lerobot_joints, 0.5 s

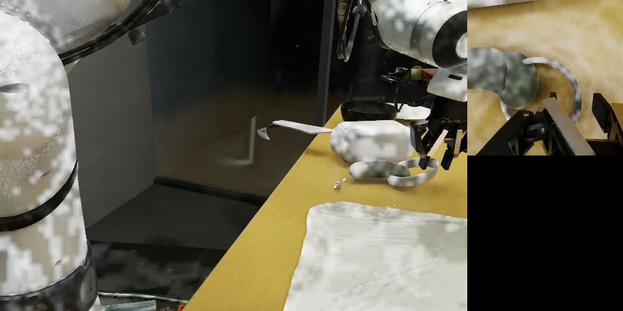R joints 31 40 2 -87 10 132 112, 425 -601 52, 20 2 -98, 5 -100 0, 42. Camera -327 -229 344, 93 5 -35, 5 -100 0
{"j1.pos": 30.5, "j2.pos": 40.0, "j3.pos": 2.5, "j4.pos": -87.1, "j5.pos": 10.3, "j6.pos": 132.2, "j7.pos": 112.0, "grip.pos": 47}

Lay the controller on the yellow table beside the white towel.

{"j1.pos": 29.4, "j2.pos": 27.7, "j3.pos": 1.9, "j4.pos": -92.2, "j5.pos": 10.5, "j6.pos": 124.9, "j7.pos": 111.6, "grip.pos": 47}
